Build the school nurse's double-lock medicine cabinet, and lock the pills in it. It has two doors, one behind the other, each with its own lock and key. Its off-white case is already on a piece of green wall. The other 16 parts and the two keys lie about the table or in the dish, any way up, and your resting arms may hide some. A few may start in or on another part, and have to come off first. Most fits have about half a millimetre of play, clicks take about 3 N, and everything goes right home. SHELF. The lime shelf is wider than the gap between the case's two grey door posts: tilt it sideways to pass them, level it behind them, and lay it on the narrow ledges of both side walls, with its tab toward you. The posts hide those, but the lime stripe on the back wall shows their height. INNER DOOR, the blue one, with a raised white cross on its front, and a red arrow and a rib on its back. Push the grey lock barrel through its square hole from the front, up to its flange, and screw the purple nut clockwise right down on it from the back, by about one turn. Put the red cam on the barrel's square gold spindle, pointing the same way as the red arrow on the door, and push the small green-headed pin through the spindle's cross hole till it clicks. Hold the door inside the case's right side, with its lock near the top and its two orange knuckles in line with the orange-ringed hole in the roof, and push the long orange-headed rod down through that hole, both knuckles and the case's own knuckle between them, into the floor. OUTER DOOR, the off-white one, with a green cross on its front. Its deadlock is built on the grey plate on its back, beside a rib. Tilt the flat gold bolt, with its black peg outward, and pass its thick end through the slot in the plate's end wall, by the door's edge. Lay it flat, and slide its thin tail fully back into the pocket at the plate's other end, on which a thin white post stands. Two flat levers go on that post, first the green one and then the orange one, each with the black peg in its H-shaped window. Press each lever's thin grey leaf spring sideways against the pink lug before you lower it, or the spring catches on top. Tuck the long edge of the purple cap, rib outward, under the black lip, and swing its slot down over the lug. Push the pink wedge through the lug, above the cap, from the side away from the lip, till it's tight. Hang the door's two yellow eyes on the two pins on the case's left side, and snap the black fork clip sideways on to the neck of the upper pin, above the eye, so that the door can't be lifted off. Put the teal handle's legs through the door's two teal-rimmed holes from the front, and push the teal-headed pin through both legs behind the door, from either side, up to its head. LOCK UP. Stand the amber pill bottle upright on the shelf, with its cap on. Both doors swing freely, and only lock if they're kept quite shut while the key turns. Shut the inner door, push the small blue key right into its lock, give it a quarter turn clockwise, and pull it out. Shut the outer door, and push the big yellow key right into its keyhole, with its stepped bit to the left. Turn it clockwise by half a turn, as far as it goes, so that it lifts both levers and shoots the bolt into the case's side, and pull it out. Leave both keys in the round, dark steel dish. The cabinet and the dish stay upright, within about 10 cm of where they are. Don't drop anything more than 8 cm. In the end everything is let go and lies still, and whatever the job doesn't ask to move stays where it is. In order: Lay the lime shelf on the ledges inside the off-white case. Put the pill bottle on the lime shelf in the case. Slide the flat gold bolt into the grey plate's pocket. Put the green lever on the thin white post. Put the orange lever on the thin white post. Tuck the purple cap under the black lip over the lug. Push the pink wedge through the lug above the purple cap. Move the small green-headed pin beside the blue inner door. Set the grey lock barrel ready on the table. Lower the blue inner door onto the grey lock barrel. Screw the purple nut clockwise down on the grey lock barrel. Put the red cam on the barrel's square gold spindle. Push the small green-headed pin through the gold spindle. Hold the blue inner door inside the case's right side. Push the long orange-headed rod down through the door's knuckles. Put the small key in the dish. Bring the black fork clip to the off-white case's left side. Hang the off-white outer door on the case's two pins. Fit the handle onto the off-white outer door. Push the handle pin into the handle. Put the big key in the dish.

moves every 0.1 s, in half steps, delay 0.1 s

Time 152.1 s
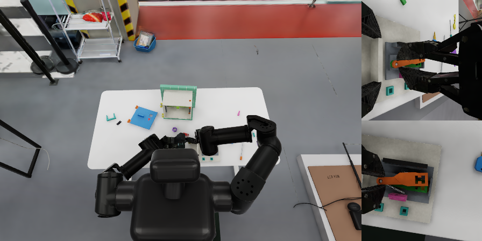C560 R535806370508600502518500402014e590703343 L529811372586550500501499400070e417755309

hold
hold
hold
R500500500500508500490
R500500500502516500490
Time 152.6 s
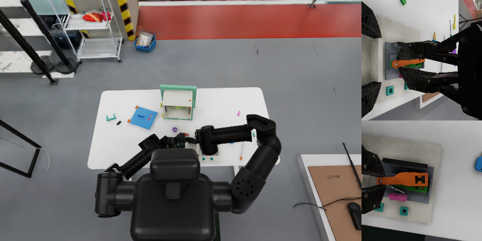C560 R535806370508600502517500402014e590703344 L529811372586550500501499400070e417755309

R500500500502518500490
R500500500500518500490
R498500500500520502490
R498500500502520502490
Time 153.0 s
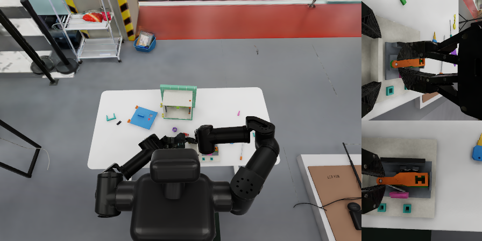C560 R535806370508600501505501400014e589706343 L529811372586550500501499400070e417755309

R500500500501512506490e509500493
R500502500500502512490e525482490
R500502502500498514490
R500502500502498514490
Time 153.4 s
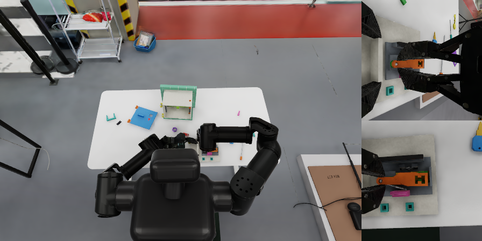C560 R535807370503600501498501400014e592707341 L529811372586550500501499400070e417755309

R500502500501500508490
hold
hold
hold
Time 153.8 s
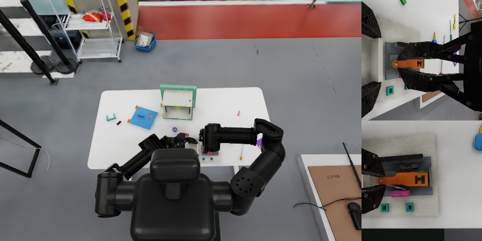C560 R535807370498600501498501400013e595706338 L529811372586550500501499400070e417755309

hold
R498500500
R498500500500500500514
R500500500500500500512
R500500500500500500510
hold
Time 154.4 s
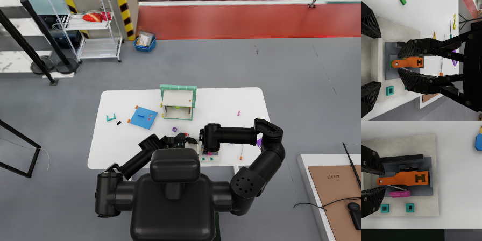C560 R534807370498600502498502400022e595706339 L529811372586550500501499400070e417755309

hold
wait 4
R500474500
R500450500
R497436506
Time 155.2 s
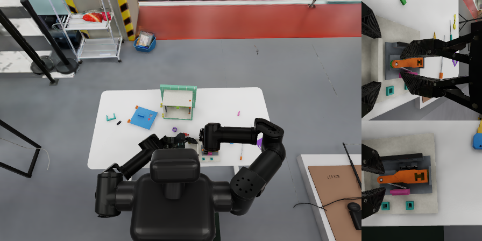C560 R535804370498600501498501400024e596705339 L529811372586550500501499400070e417755309

R497436505e507452507
R499460504e503466506
R501486508
hold
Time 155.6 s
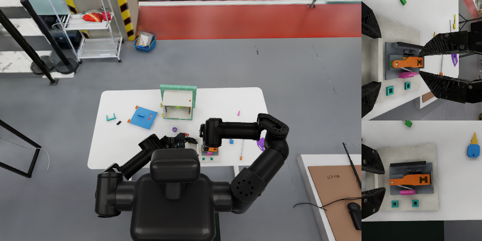C560 R535794370498600502498502400024e597699340 L529811372586550500501499400070e417755309

hold
hold
R520500501502516502500
R543502502504532501500
R551502503504538501500
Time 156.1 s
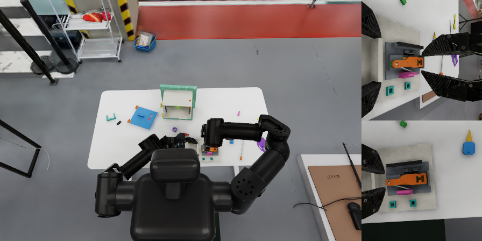C560 R538794371498600503490503401024e598701338 L529811372586550500501499400070e417755309

R547500506505540503500
R552500509505540503500e526516468
R552500509505540503500e526502472
R554498513506540501500
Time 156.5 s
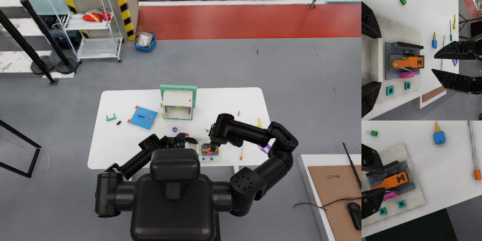C560 R548795371498600507463505407024e604707330 L529811372586550500501499400070e417755309

R554500511504540501500
R555502506502542502500
R555502506504542501500e528480470
R554502509505540503500e532466469
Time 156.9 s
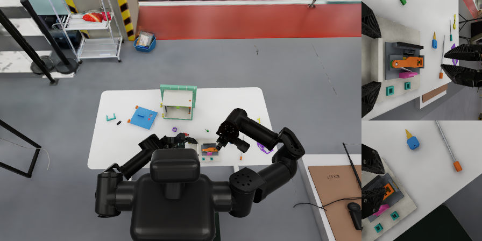C560 R559795372499599510438508422024e609708323 L529811372586550500501499400070e417755309

R562502508504540501500
R560502508504540499500
R557504506504540499500
R555504504504540501500
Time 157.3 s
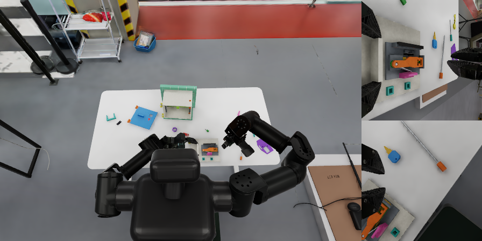C560 R570795374502599514418509443024e615703317 L529811372586550500501499400070e417755309

R557504504504540501500
R557502504504540501500
R557502504504540501500
R557502506504540501500
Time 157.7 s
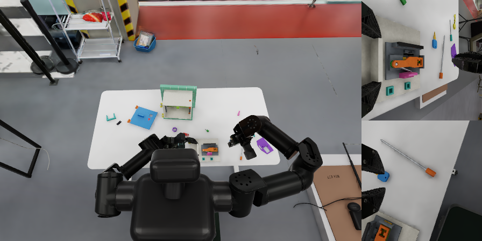C560 R581795374504599516405509469024e618701310 L529811372586550500501499400070e417755309

R557502506504540501500
R557502506504540499500
R557502504504540499500
R557502502504538501500
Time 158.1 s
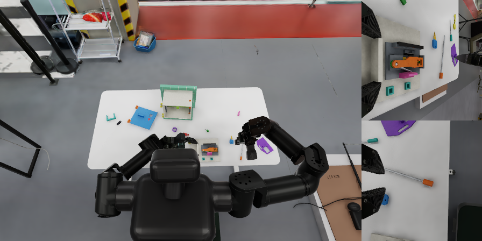C560 R592796376508598517400509498024e621698304 L529811372586550500501499400070e417755309

R559502502504538501500
R557502504504540499500
R557504504504540499500
R557504502504540501500
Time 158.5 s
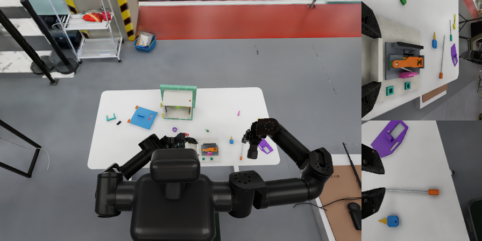C560 R603796377512598518404507526024e623696299 L529811372586550500501499400070e417755309

R559502502504540501500
R559502502504540499500
R559504502504540499500
R557504502504538501500
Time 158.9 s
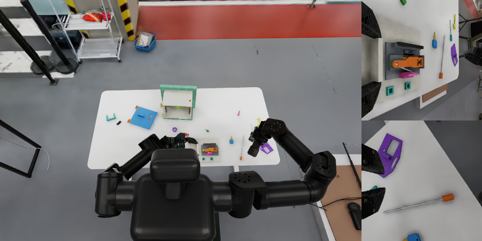C560 R614796378516597517415505553024e623695296 L529811372586550500501499400070e417755309

R559502502504538501500
R555502500502536500500
R544502500502532500500
R535502501502526502500
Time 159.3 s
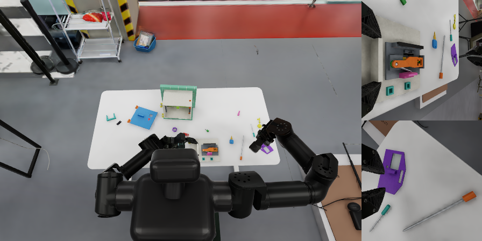C560 R624796378519597515432502573024e624694295 L529811372586550500501499400070e417755309

R522502499500514500500
R520500499502510500500
R516502502502512500500
R520502501500514500500
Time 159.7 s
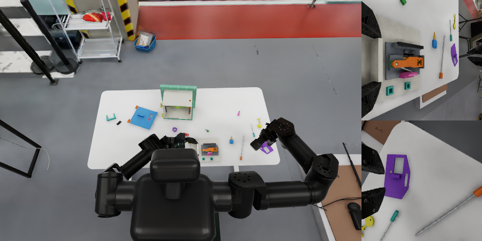C560 R628797379520597515440501580024e624695295 L529811372586550500501499400070e417755309

R518502501500512500500
R518500501502512500500
R516500500502512500500
R514500500500510500500
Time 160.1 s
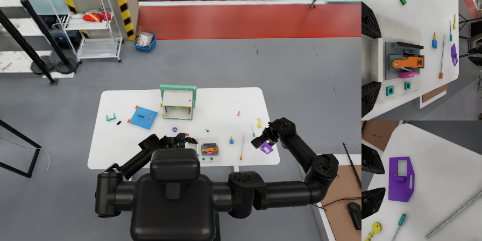C560 R631797379521597514447500585024e624695295 L529811372586550500501499400070e417755309

R510500499
R504500501
hold
hold
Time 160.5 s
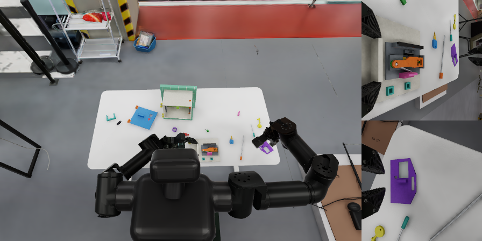C560 R633797379522597513450500587024e623695295 L529811372586550500501499400070e417755309

R498522500
R496542501
R495548495
R499538494
R501526496
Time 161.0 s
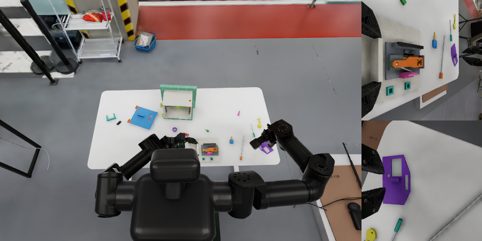C560 R632804379522597513450500587024e623698297 L529811372586550500501499400070e417755309

R500520498
R500518498
R500518498
R500516498
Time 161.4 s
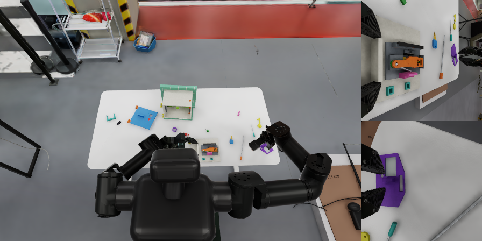C560 R632808378522597513450500587024e622700298 L529811372586550500501499400070e417755309

R500516498
R500516498
R502514498
R502508500
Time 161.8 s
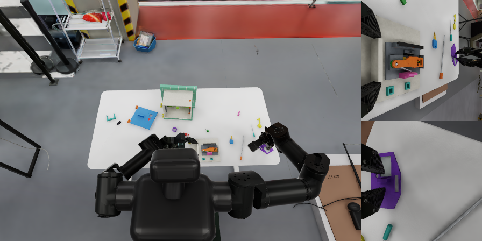C560 R631811378522597513450500587024e622701299 L529811372586550500501499400070e417755309

hold
hold
hold
R500500500502500500476
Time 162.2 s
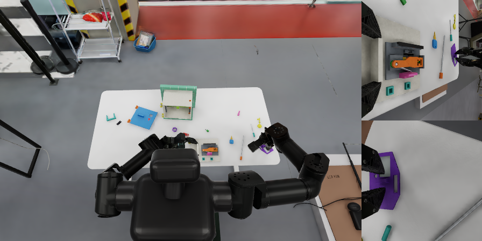C560 R632811378522597513450500587024e622701299 L529811372586550500501499400070e417755309

R500500500502500500476
R500500498500498500484
R498500498500498500493
R498500500500500500493
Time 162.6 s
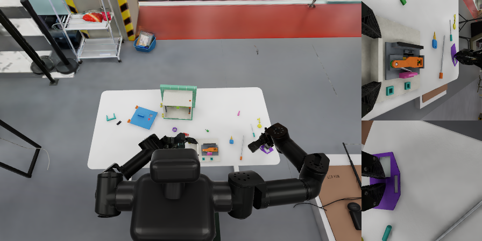C560 R632811378522597513450499587008e622701299 L529811372586550500501499400070e417755309

R500500500500500500493
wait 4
R500470500
R500440500
R478436505500492502493
R452452503498484502493
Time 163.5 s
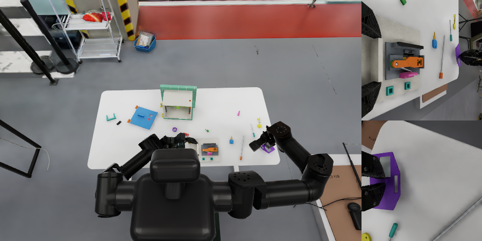C560 R631805377522597513449500586008e623698297 L529811372586550500501499400070e417755309

R433474497496478503493
R429488496497476505493
R427494496495474505493
R453494498496484501493
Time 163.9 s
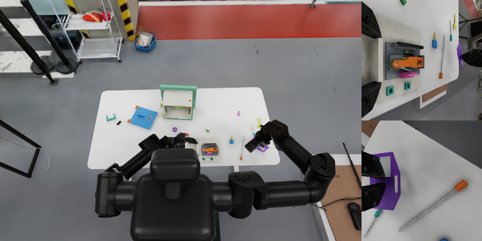C560 R618800376517598512437501577008e623696296 L529811372586550500501499400070e417755309

R450496501498484502493
R439496498496478503493
R425496496494474503493
R450494501498484502493
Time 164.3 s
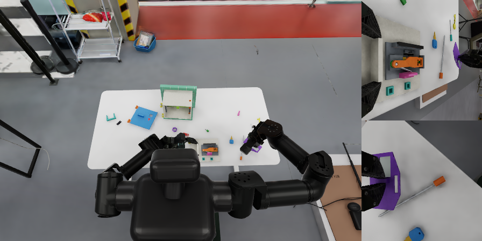C560 R607800375514598511426503567008e623697297 L529811372586550500501499400070e417755309

R451494499498484502493
R439494496496478503493
R423496497497474505493
R452496501498484502493
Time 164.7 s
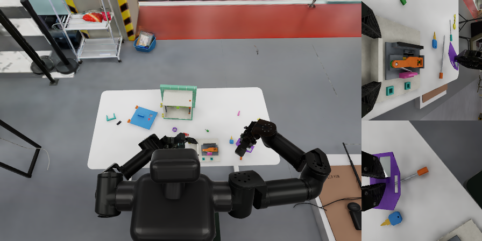C560 R595800374511599510417503556008e622699300 L529811372586550500501499400070e417755309

R453496498496484503493
R439494496496478503493
R423494497496476503493
R451496499498484502493e490524514
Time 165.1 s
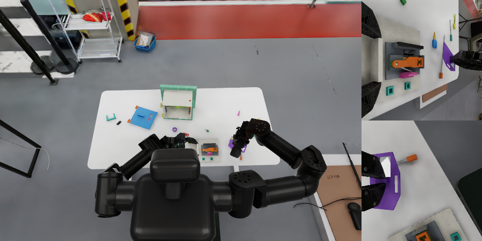C560 R583799373508599508410503544008e620702303 L529811372586550500501499400070e417755309

R451496499496484503493e488526514
R441496496494480503493
R425496496495476505493
R456496500498484502493
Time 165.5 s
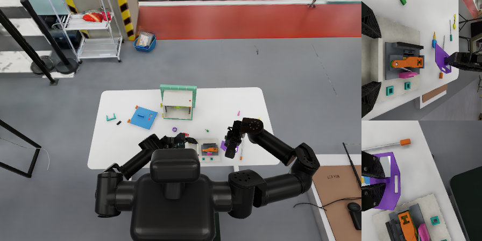C560 R571799371505600506405503531008e618707308 L529811372586550500501499400070e417755309

R453498498498484502493
R439496496496478503493
R429496496494476503493
R455496498498486500493
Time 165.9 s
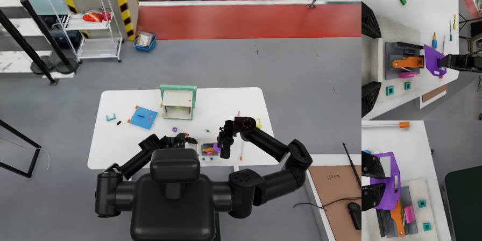C560 R559798370502600503401501517008e614710313 L529811372586550500501499400070e417755309

R464498499498488502493
R464498499498488502493
R466498501498488500493
R476498499498490500493
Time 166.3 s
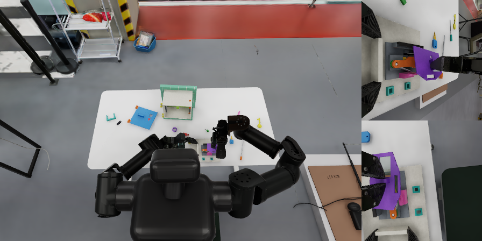C560 R551798370500600502400500507008e611713318 L529811372586550500501499400070e417755309

R478498501498494502493
R484498502498496500493
R486498500500494500493
R486498500
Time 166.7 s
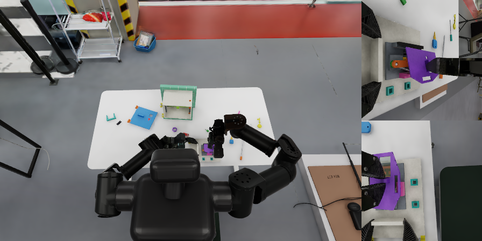C560 R547798369500600500400500502008e608715320 L529811372586550500501499400070e417755309

R486498500500494500493e491514505
R484498500498494500493e487514508
R490500501
hold
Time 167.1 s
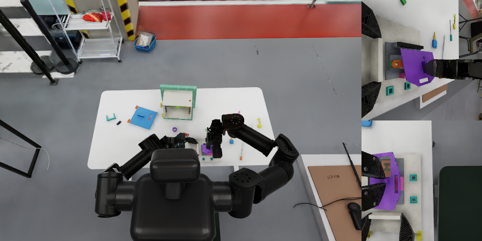C560 R544798369499600499400499498008e607716322 L529811372586550500501499400070e417755309

hold
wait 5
R500508502
R501514504
R500516502
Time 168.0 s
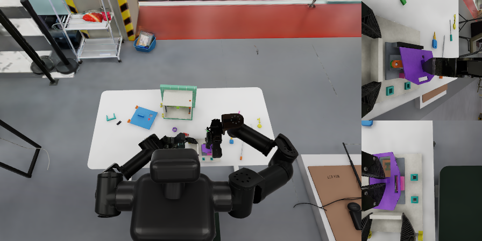C560 R544798370500600500400500498008e606717322 L529811372586550500501499400070e417755309

R500516500
R500518500
R500518500
R500512498500502500493
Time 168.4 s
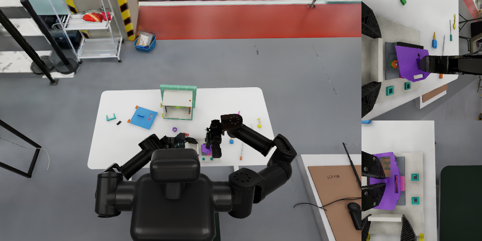C560 R544801370500600500400500498008e605718322 L529811372586550500501499400070e417755309

R500506498
R500502498
R500502498
hold
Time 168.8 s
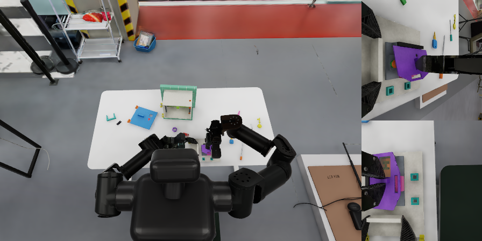C560 R544802370500600500400500499008e605718322 L529811372586550500501499400070e417755309

R499502504
R499502510
R499502510
R501500506
hold
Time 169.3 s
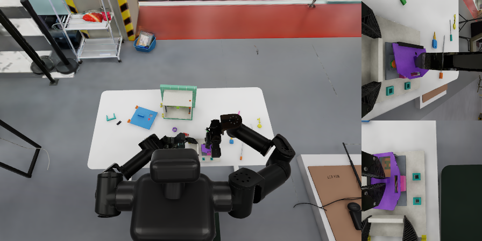C560 R544803371500600500400500499008e604718323 L529811372586550500501499400070e417755309

hold
hold
R500502500510500501493
R500506498518500501493
R501506496520500501493
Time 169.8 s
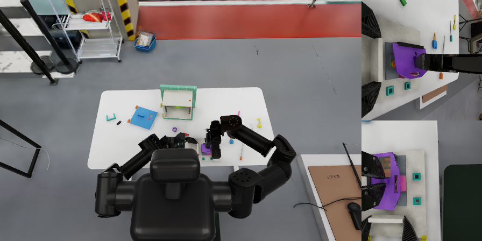C560 R544803372499600504400499499008e606718321 L529811372586550500501499400070e417755309

R501506496520500499493
R501506496520500499493
R499506496518500501493
R499506496518500501493
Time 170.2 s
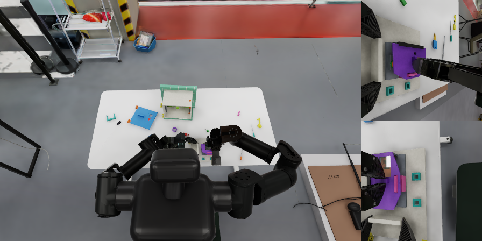C560 R544804371499598519400499499007e610718315 L529811372586550500501499400070e417755309

R499506496518500499493
R499504496510502501493
R499502496
R499502496
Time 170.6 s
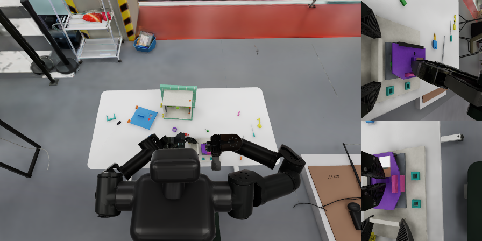C560 R544805371499596529400499499007e612718310 L529811372586550500501499400070e417755309

R499502496
R499502496
R499502496
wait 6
R500502498
R500500500
R500500500500500500514
R500500500500500500512
R500500500500500500510
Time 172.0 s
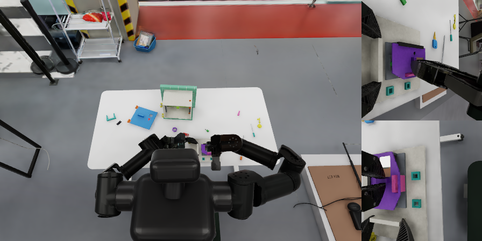C560 R544805371499596529400499499012e612718310 L529811372586550500500499400070e417755309

L497500506
L497500506
L497500506
L497500506
L497500505
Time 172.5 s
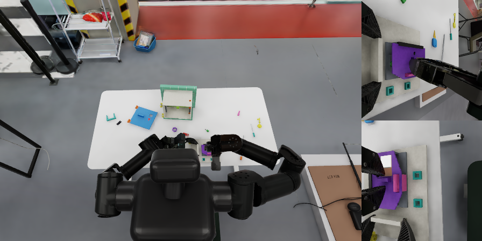C560 R544805371499596529400499499018e612718310 L529811371586550499500499400070e417756308

hold
R500474500
R500448500
R506440513504500499512
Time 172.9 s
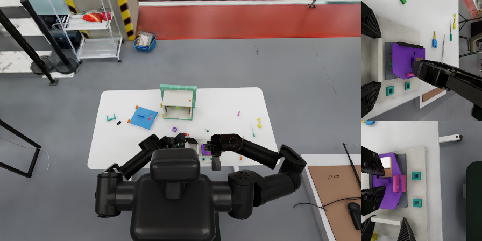C560 R544802370499596528400499500018e613717310 L529811372586550500500499400070e417756308

R513448520506502499512
R529472536510506499509
R541490551512508498500
R550502558512510496500
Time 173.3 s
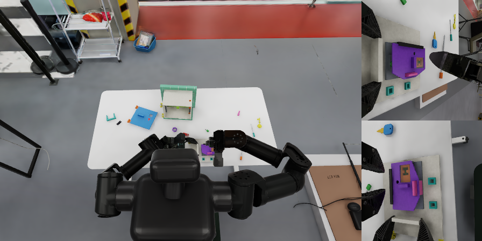C560 R548794376500594533400499502029e615713310 L529811372586550500501499400070e417755308

R531500536508506499500
R531500534508506499500
R541500549510508499500
R552502555512510496500
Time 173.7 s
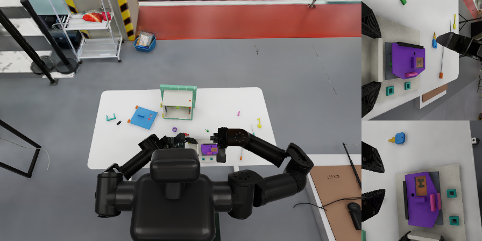C560 R555794385503592539400500507030e616712309 L529811372586550500501499400070e417755308

R533500534508506497500
R531502534506506499500
R541502549510508499500
R551500560514510496500
